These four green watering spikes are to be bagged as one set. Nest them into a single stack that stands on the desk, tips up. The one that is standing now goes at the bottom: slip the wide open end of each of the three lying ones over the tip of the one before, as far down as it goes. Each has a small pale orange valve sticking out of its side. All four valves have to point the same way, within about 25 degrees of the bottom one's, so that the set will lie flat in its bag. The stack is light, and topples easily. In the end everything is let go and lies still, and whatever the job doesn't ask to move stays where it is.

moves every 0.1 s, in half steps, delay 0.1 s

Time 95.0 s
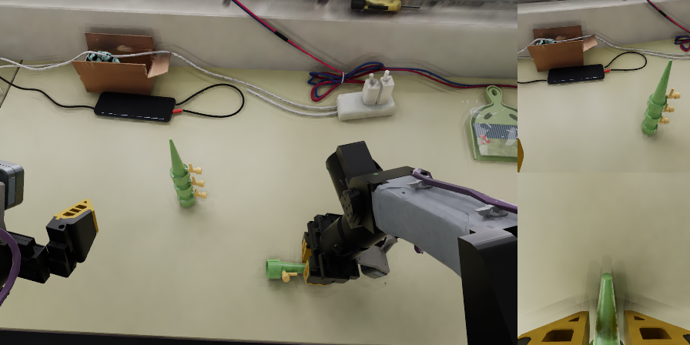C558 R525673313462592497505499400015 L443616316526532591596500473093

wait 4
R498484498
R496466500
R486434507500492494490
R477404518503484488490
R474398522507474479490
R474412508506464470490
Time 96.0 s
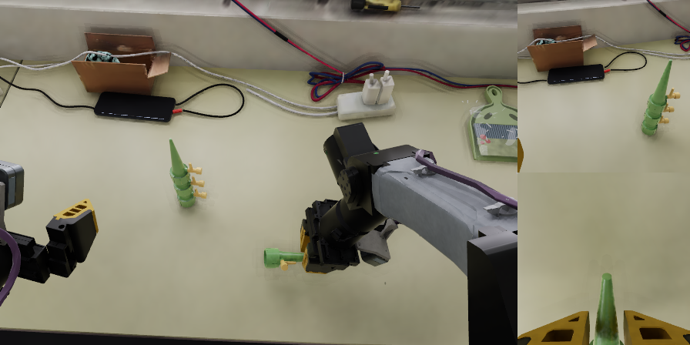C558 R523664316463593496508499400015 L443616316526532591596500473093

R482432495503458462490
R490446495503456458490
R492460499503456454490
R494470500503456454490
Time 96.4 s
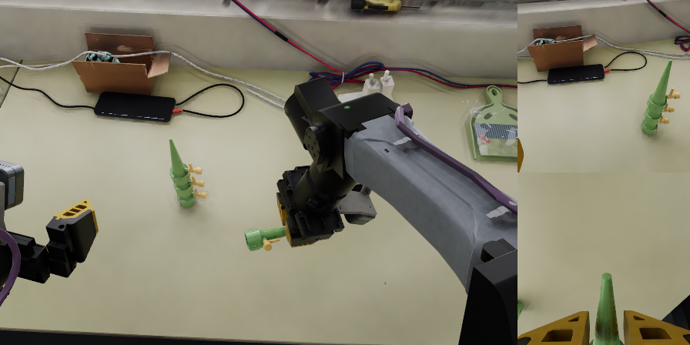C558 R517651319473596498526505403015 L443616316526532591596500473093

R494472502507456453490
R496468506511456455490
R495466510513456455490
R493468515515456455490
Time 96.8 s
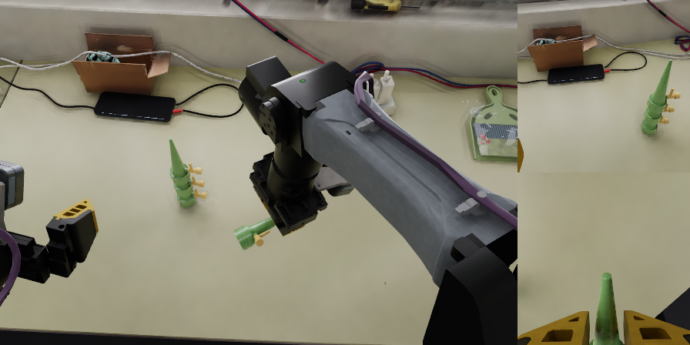C558 R512643321492600500549504413015 L443616316526532591596500473093

R491470517519456457490
R493472517521454456490
R491470521523454458490
R488468527527454460490
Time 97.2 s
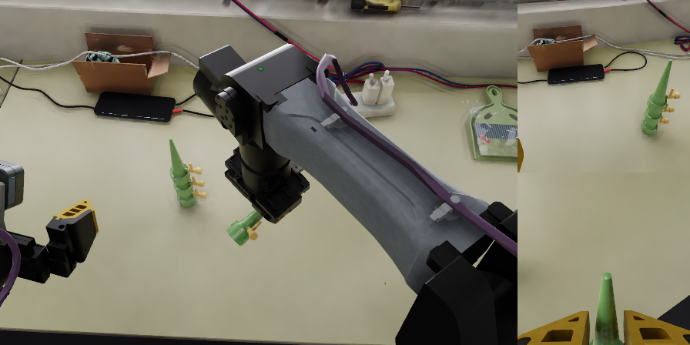C558 R508636323505599509567503426015 L443616316526532591596500473093

R486468529529454464490
R484468531531454464490
R481466535534456467490
R475460540538454471490
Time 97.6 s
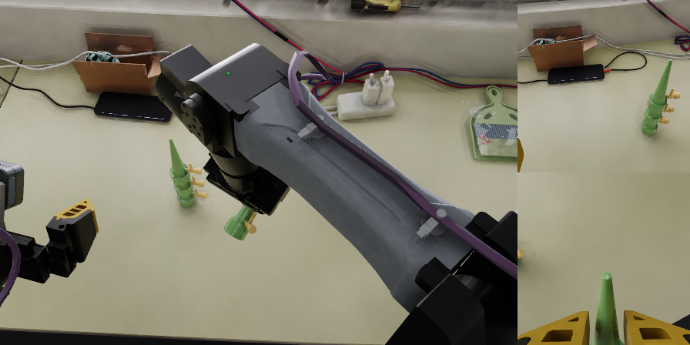C558 R505631324514596523583501444015 L443616316526532591596500473093

R469458544542454475490
R463452549547454479490
R461446549549454484490
R463442547551454488490
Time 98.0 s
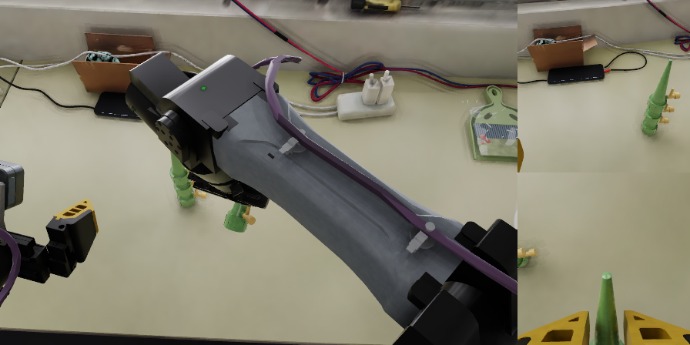C558 R502629327518592535592497462015 L443616316526532591596500473093

R461434545554454492490
R457430547556454496490
R451430550556454500490
R447430550556456502490
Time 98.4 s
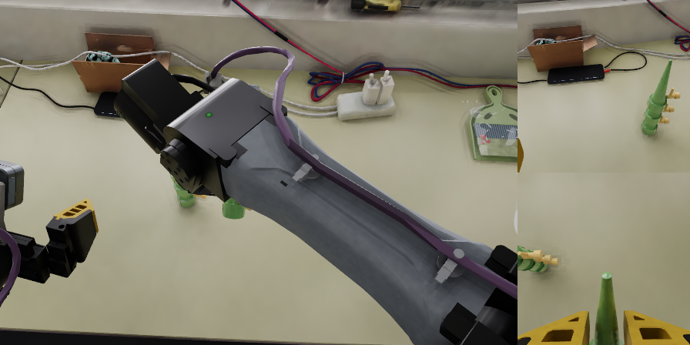C558 R498625330510583554599497487015 L443616316526532591596500473093

R443430550559456506490
R439426548559456508490
R439422546559456512490
R435416547557454518490
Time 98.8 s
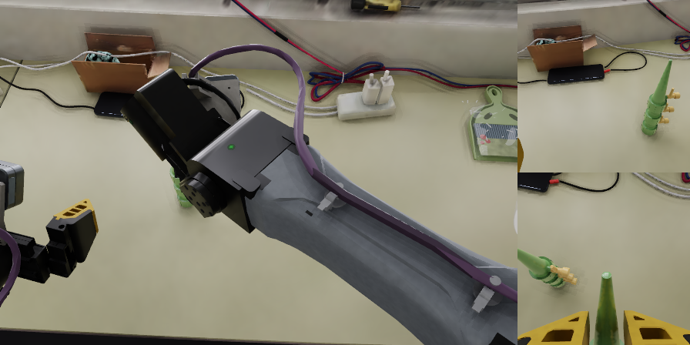C558 R493622334497573568599495510015 L443616316526532591596500473093

R431416545556454522490
R429416545556452526490
R431416545554452530490
R437416543552456530490
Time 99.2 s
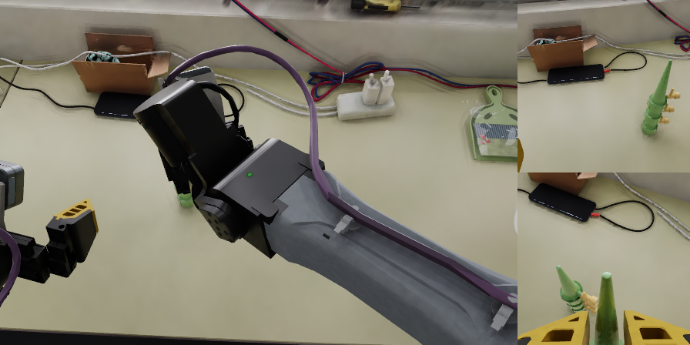C558 R486620338477561576595495532015 L443616316526532591596500473093

R444414534544466529490
R446414528542470529490
R452418524538472529490
R459430521534476528490
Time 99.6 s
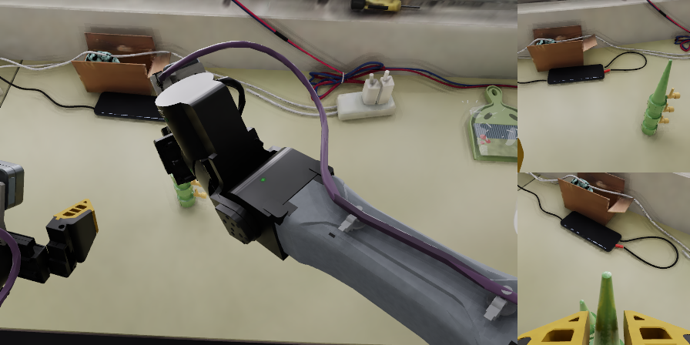C558 R481617342461550577588497547015 L443616316526532591596500473093

R467438516530482524490
R467440516530484524490
R467446516528484522490
R471450518526484522490
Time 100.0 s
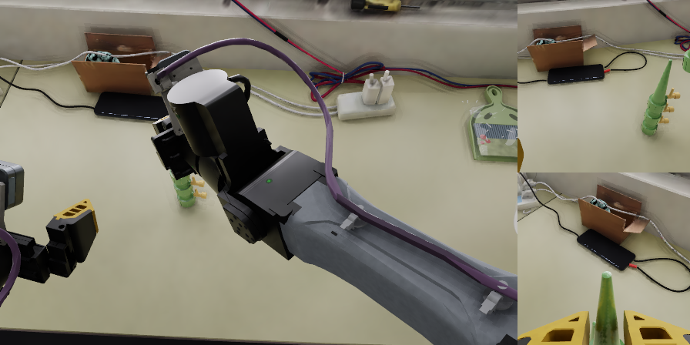C558 R478614343452544576584498554015 L443616316526532591596500473093

R473456518524486520490
R473464516521488519490
R475468512519492517490
R479472512517494515490
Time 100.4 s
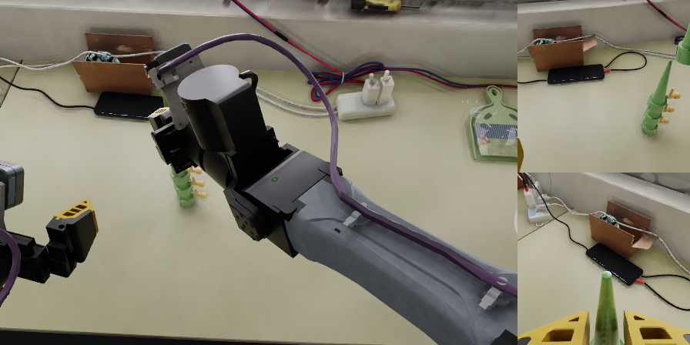C558 R476611344445537575581499559015 L443616316526532591596500473093

R483478511515498513490
R485480511513498511490
R485480513513498511490
R487478511513498509490
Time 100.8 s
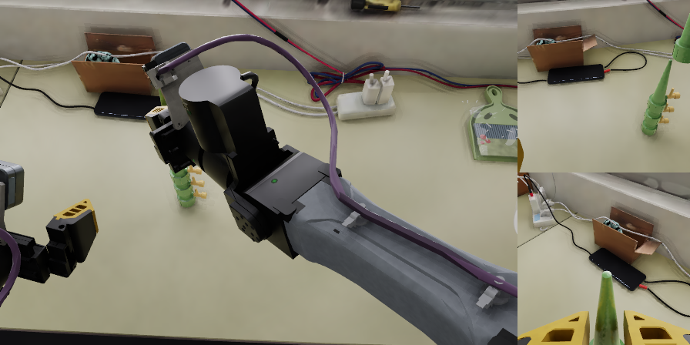C558 R475611345444535575580500560015 L443616316526532591596500473093

R489478509511500509490
R492476507511500509490
R494478504509500507490
R496486502504500506490
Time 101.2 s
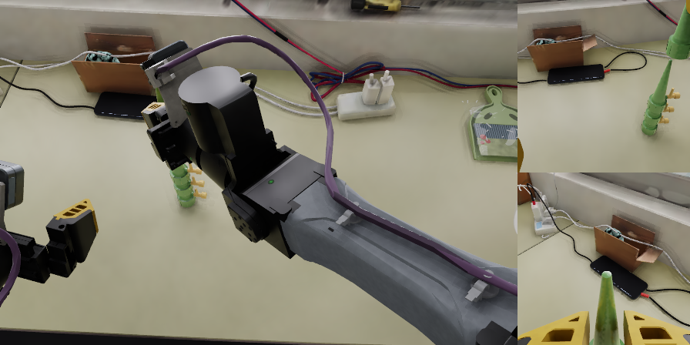C558 R474610346443530576580500560015 L443616316526532591596500473093

R498492502
hold
hold
hold
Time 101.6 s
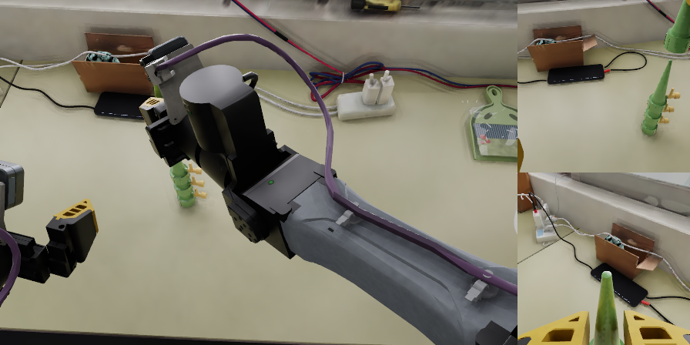C558 R474608346442528577580500560015 L443616316526532591596500473093

R498506500
R498508500
R496512502
R498512500
R498516500
R500520498
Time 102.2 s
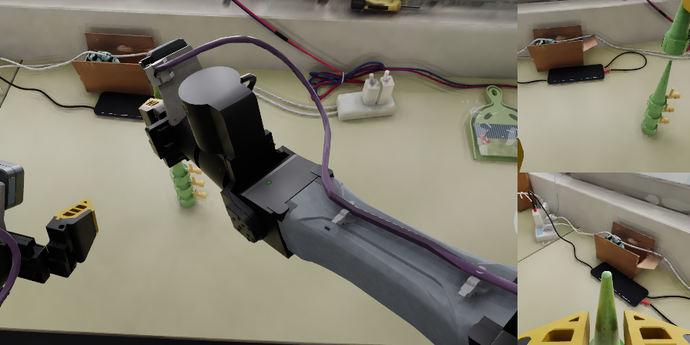C558 R473609347442528577580500560015 L443616316526532591596500473093

R500518498
R500518498
R498516500
R498514500
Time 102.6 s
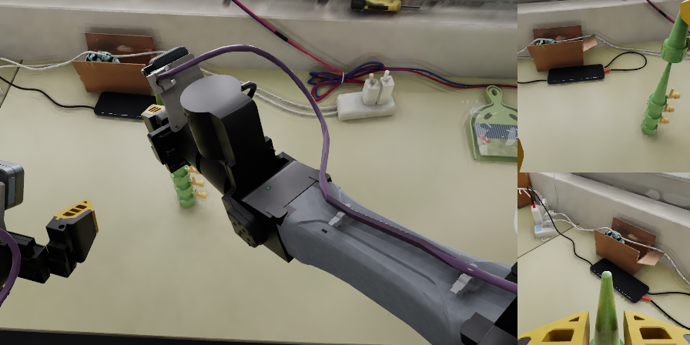C558 R474612346442529576580500560015 L443616316526532591596500473093

R498516500
R500518498
R500516498
R500518498
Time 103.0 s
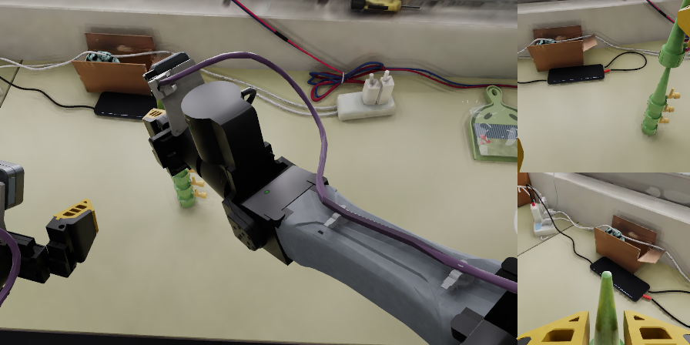C558 R473614347442529577580500560015 L443616316526532591596500473093

R500518498
R500516498
R500516498
R498516500
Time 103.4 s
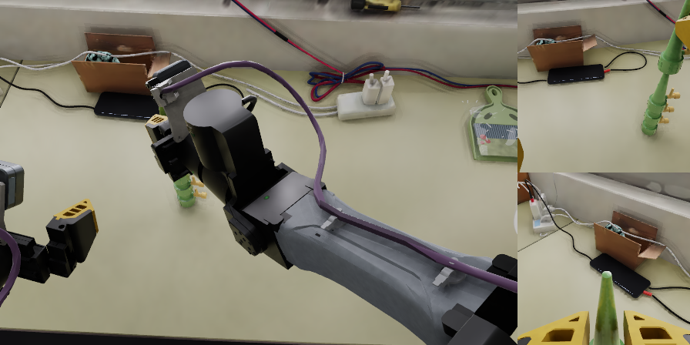C558 R474617346442529576580500560015 L443616316526532591596500473093

R500514500
R500516498
R500518498
R500516498
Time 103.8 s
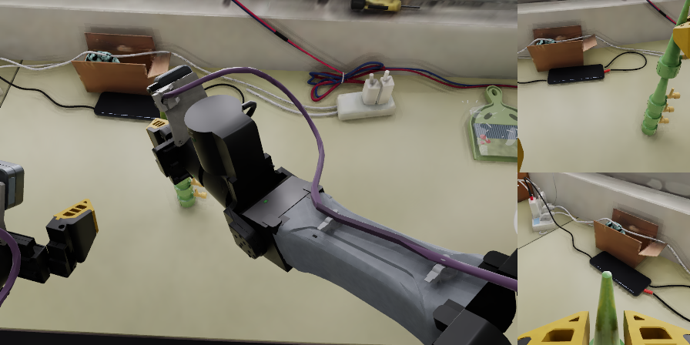C558 R474619346442529577580500560015 L443616316526532591596500473093

R500518500
R500518498
R500516498
R500516498
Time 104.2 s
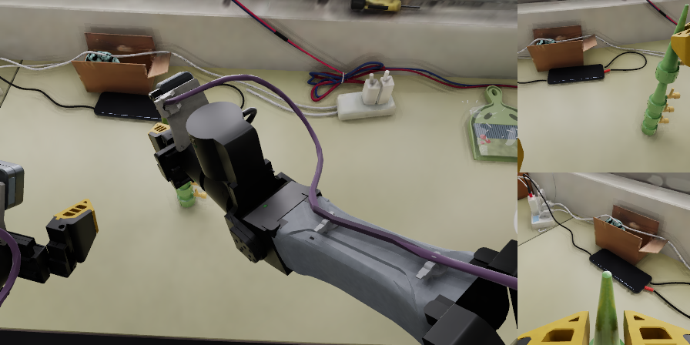C558 R474622346442529577580500560015 L443616316526532591596500473093

R498516500
R500514500
R500518498
R500520498
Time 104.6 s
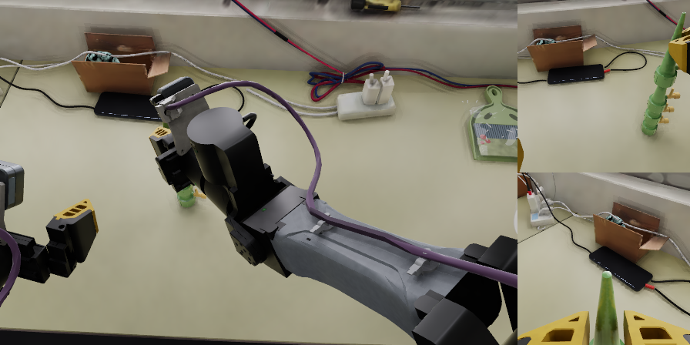C558 R474624346442528577580500560015 L443616316526532591596500473093

R500516498
R500518498
R500516498
R500516498
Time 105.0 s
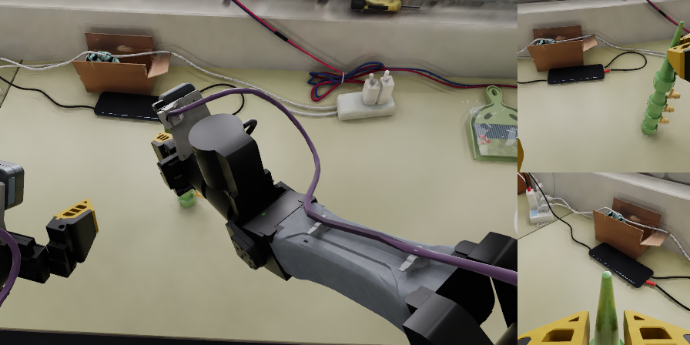C558 R474626346442529577580500560015 L443616316526532591596500473093

R500516498
R500516498
R502514498
R502514498
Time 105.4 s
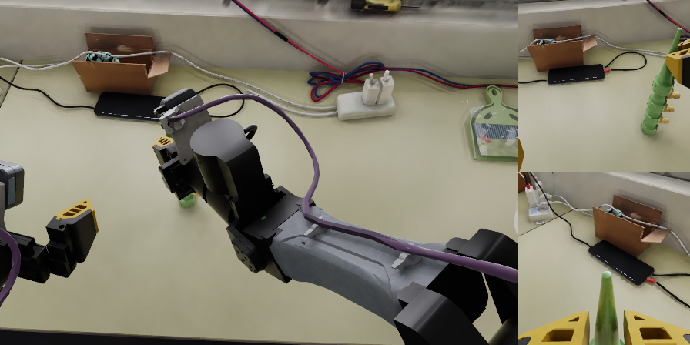C558 R474628346442528577580500560015 L443616316526532591596500473093

R502510498
R500506498
R500506498500500500528
R500506498500500500528
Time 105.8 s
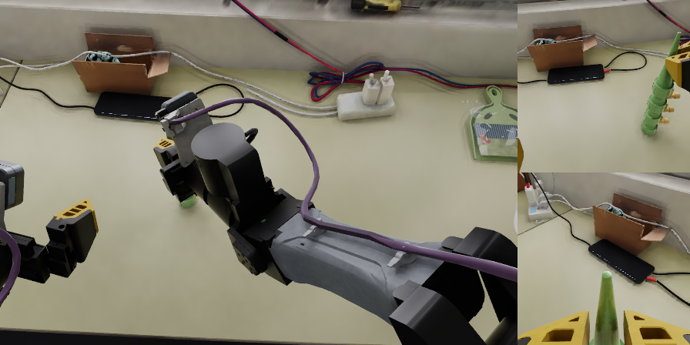C558 R474629346442528577580500560018 L443616316526532591596500473093

R502506498498500500521
R502508498
R502508498
R500506498
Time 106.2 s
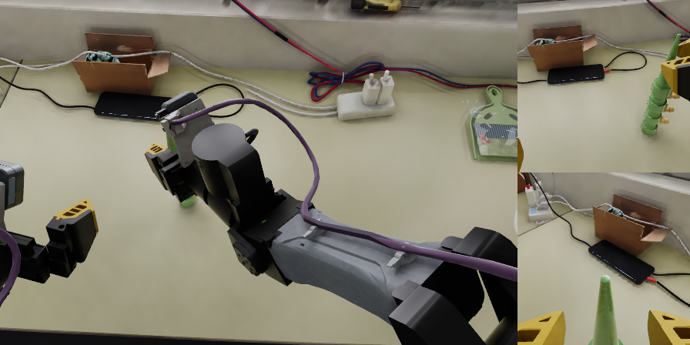C558 R474629346442528577580500560042 L443616316526532591596500473093

hold
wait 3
R507492489
R517480479
R537452451
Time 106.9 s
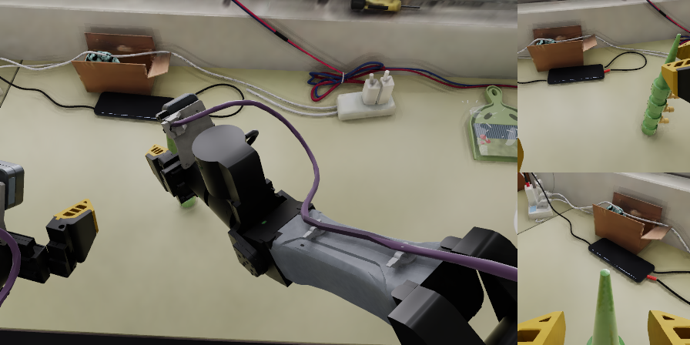C558 R474630346442529576580500560042 L443616316526532591596500473093

R555412428
R561378421504500504500
R557374426506502506500
R544418443
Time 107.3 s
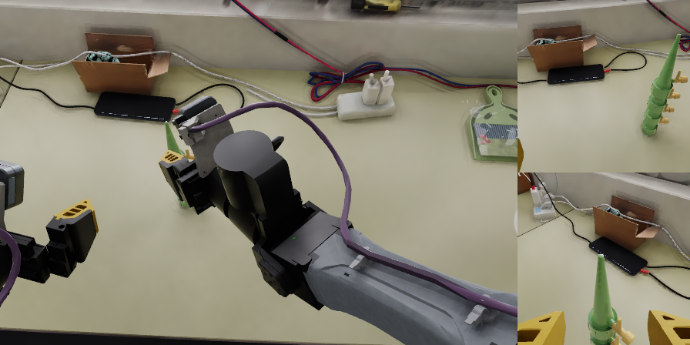C558 R482619337442527577580500560042 L443616316526532591596500473093

R533468454494502494500
R520502470491502491500
R515508479491502493500
R511498483496502496500
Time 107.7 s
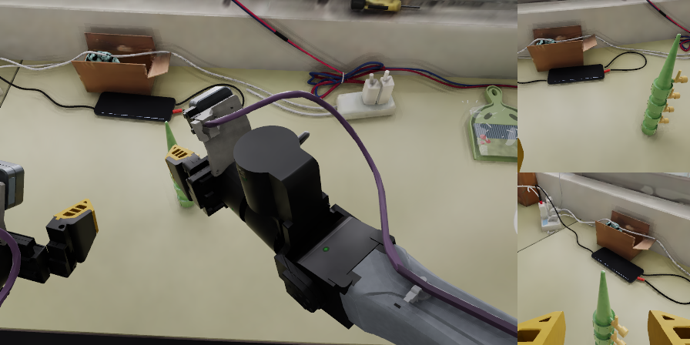C558 R485612332442527577580500561042 L443616316526532591596500473093

R511488485
R509484487
R509482487
R507482489
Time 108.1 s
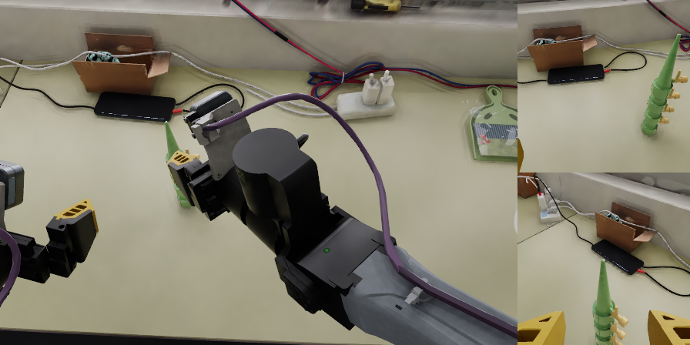C558 R486613331442529576579500561042 L443616316526532591596500473093

R506488494
R506496500
R504502502
R504502502
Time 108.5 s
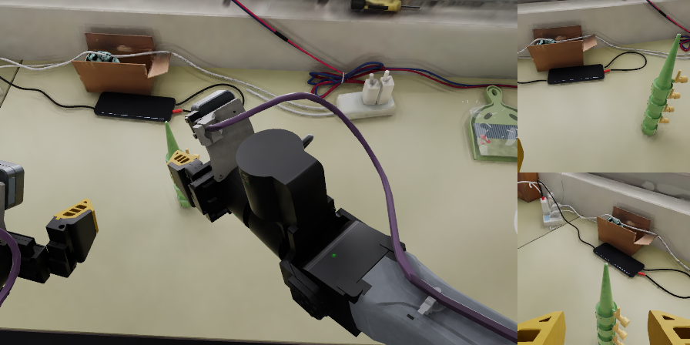C558 R486611330441528576579500561042 L443616316526532591596500473093

hold
hold
hold
hold
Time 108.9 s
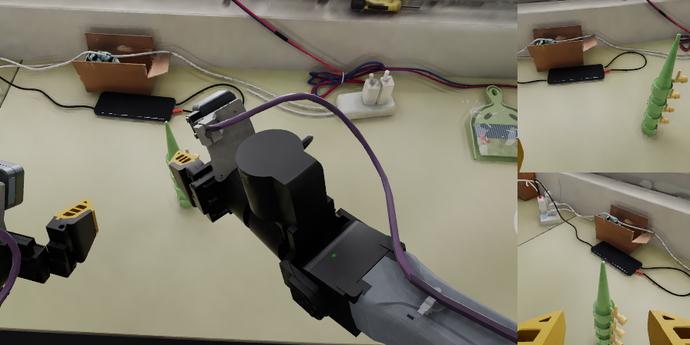C558 R486612330442528577580500560042 L443616316526532591596500473093

hold
hold
hold
hold
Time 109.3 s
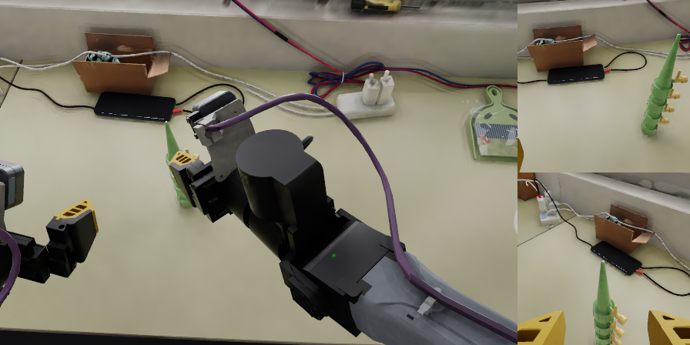C558 R487612330443529577580500560042 L443616316526532591596500473093

hold
hold
hold
hold
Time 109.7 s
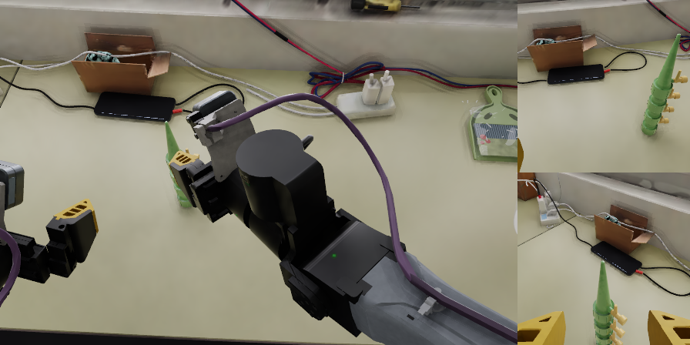C558 R487612330443528577580500560042 L443616316526532591596500473093

hold
hold
hold
hold
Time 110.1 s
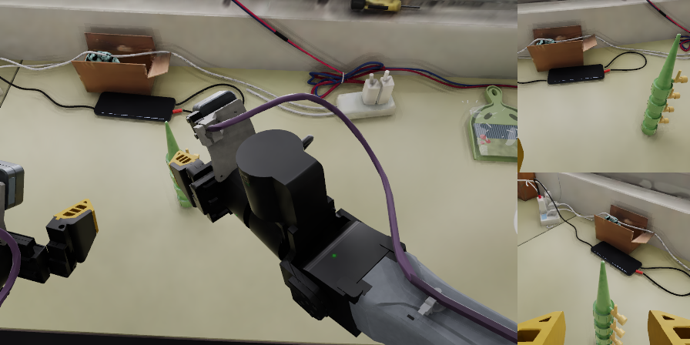C558 R487612330443528577580500560042 L443616316526532591596500473093

done
